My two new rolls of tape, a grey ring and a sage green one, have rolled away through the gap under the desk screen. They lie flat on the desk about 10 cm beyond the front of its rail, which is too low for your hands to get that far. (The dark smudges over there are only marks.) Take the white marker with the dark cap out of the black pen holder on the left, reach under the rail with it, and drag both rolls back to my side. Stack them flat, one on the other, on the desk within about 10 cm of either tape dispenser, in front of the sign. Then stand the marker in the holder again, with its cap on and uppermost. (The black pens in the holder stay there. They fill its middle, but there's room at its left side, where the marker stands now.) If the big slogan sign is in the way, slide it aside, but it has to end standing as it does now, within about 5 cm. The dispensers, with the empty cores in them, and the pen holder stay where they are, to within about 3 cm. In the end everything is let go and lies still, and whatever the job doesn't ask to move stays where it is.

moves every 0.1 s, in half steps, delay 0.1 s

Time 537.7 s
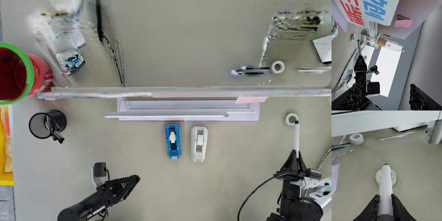C597 R597716197520536591597506476014 L472685183585508553491404528049

R473490546523482491490
R474472550529480488490
R474462553531478487490
R471470556531476487490
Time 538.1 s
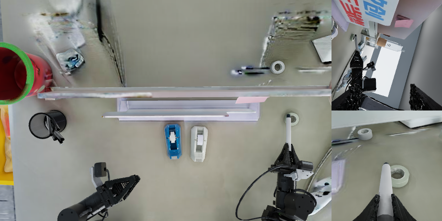C597 R593722201514535593598506483014 L472685183585508553491404528049

R476468543527482488490
R478464537527484488490
R480460535527484488490
R480468535525484489490
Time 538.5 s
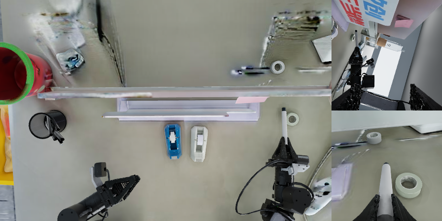C597 R590723206509530595599505489014 L472685183585508553491404528049

R479474531523484491490
R479476528521484490490
R478474527521486490490
R478474527521486490490
